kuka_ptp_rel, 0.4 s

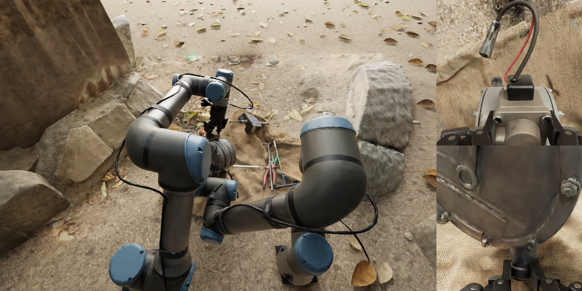R joints -14 -102 -129 -47 54 103, 382 20 54, 55 -27 -79, -44 -90 0, 23. L joints -107 -125 -67 -100 95 -54, 562 10 173, -30 19 -94, 54 -78 -33, 51. Camera -121 22 964, 62 -3 -79, -5 -100 0

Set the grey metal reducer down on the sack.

R: PTP_REL {A1 -0.02, A2 -0.44, A3 -0.10, A4 0.58, A5 0.00, A6 -0.03}
R: GRIP(0.0)
L: PTP_REL {A1 -0.04, A2 -0.14, A3 -0.28, A4 0.42, A5 -0.01, A6 -0.04}
L: GRIP(10.6)
